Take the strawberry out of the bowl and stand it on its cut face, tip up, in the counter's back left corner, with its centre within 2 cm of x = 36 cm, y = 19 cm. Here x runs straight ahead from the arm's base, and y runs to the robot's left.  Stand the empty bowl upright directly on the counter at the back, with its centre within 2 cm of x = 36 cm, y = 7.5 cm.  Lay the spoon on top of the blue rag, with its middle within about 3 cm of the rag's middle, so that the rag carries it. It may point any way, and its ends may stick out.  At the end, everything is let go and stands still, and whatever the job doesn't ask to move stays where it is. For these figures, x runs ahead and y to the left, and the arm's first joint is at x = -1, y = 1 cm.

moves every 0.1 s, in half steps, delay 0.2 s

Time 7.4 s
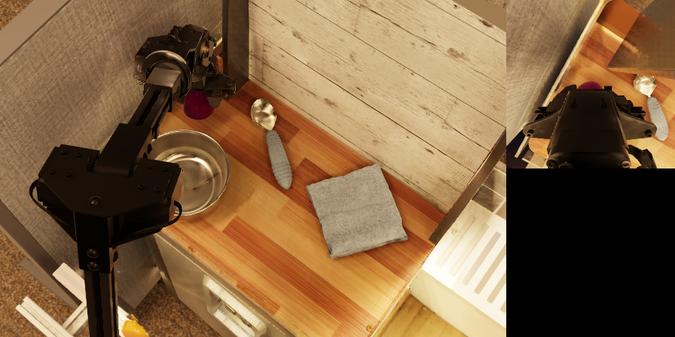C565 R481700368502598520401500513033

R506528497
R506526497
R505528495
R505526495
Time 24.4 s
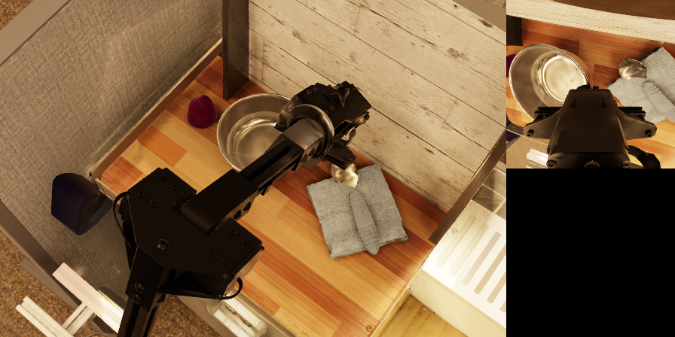C565 R514697345481597512415478547004

R508522497
R505522495
R505522495
R508524497
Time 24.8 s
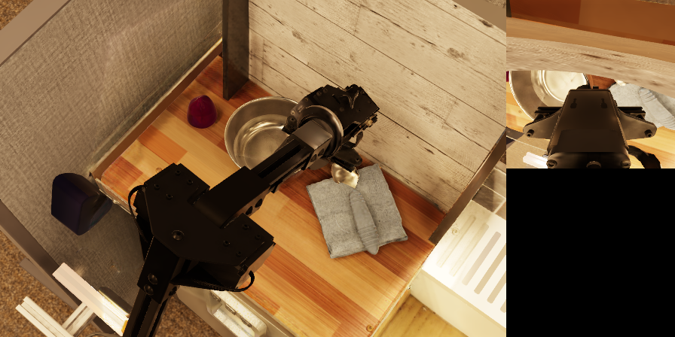C565 R516700345481597511415477547004

R508522497
R507518495500500500517
R505514495500500500517
R505514495500500500513
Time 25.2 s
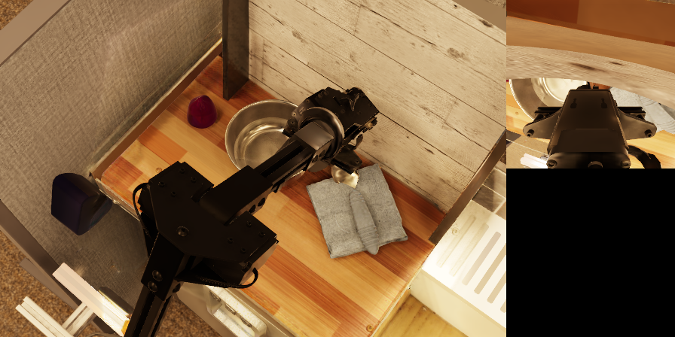C565 R516702345480597511414477547004

R506510497
R506510497
R504512497
R504508497
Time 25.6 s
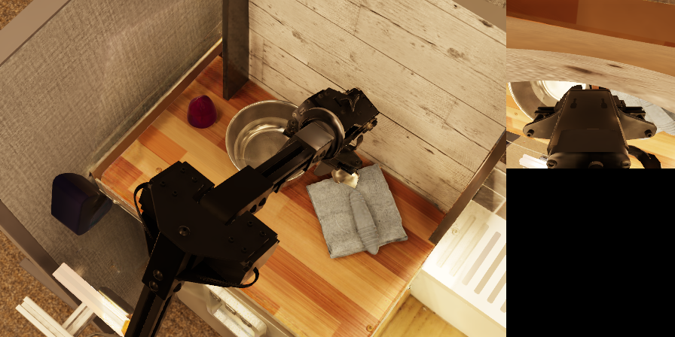C565 R516702345481597511414478546020

R504504497
hold
hold
hold
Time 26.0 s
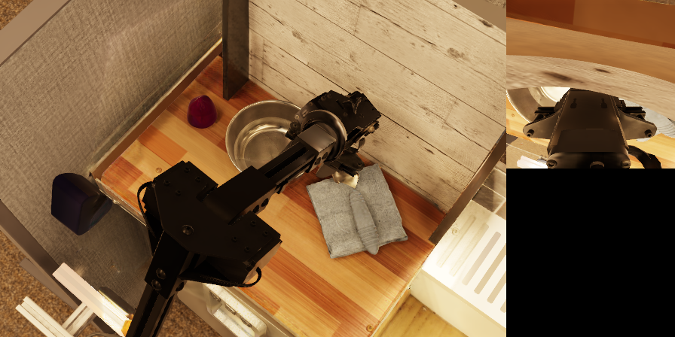C565 R517703345481597511414478546020

hold
R504476497
R507454495
R503430485
R500410480
R492418477502502498529
R488436476502502498529
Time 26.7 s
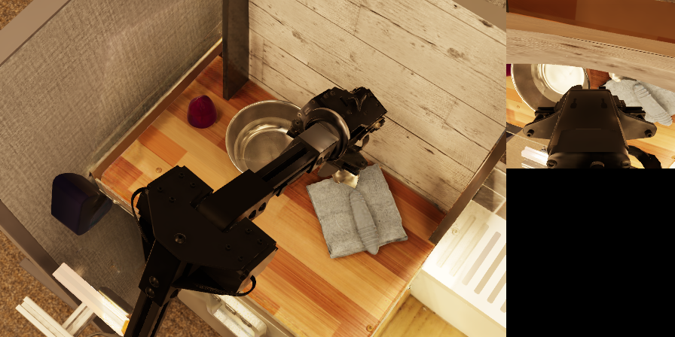C565 R517699344479597510414477546020

R491466483500502500517
R495484493
R497496492
R495498495
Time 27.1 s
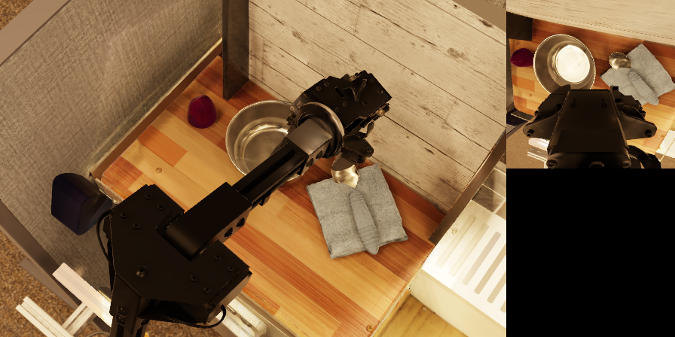C565 R517685341483597514413478545048

R495498495
R495498495
R497498496
hold
hold
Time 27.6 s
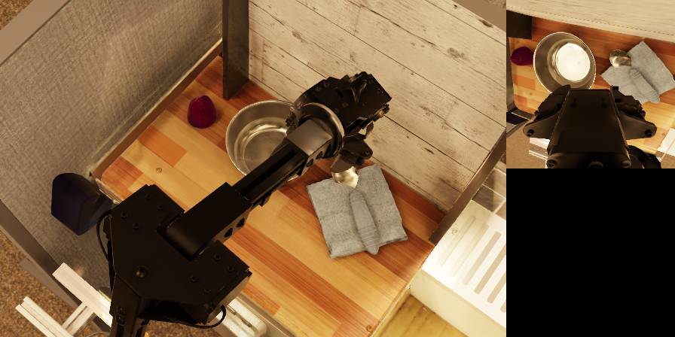C565 R517686341482597513414477545048

hold
hold
hold
hold
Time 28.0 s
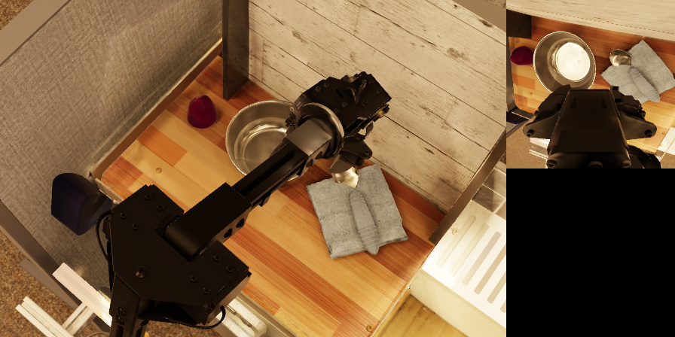C565 R516685341482597513414478545048

hold
hold
hold
hold
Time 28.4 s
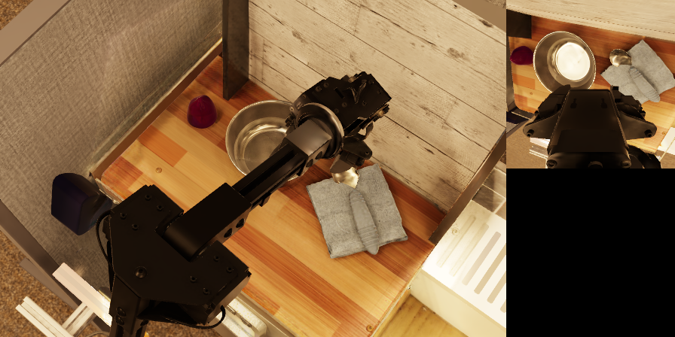C565 R516685341482597513414478545048

hold
hold
hold
hold
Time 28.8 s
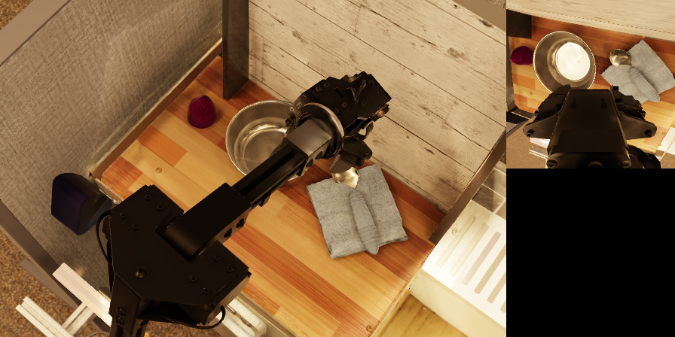C565 R516685341482597513414478545048

done
